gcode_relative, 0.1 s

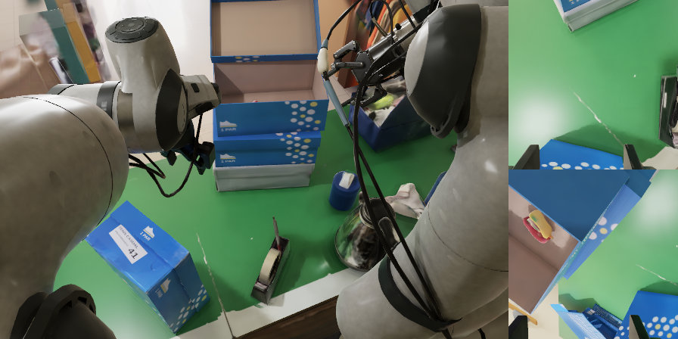R 500 -385 409, 28 67 -69, -87 -13 -47, 77. L 431 -7 385, 13 -12 -98, -69 -72 -1, 65. Camera -97 58 1003, 58 -24 -78, -38 -93 0

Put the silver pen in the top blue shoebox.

T1 G91 G1 X-6.8 Y8.7 Z-8.2 A-2.0 B-0.6 C2.2 S71.3
T2 G91 G1 X-3.3 Y3.9 Z0.0 A0.1 B0.3 C-0.3 S65.1
